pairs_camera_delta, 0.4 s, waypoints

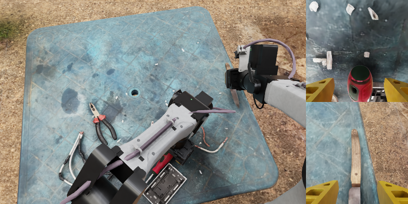R 290 -87 738, 8 -22 97, 99 -6 -9, 42. L 53 154 674, -12 57 82, 77 57 -29, 55. Camera 698, 0 -44 -90

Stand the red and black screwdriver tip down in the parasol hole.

R: position x=+0 y=-10 z=-6 rotation rx=+2.0 ry=-0.1 rz=+0.1 grip=+1 | L: position x=-3 y=+9 z=+5 rotation rx=-1.0 ry=-0.8 rz=+0.8 grip=-1
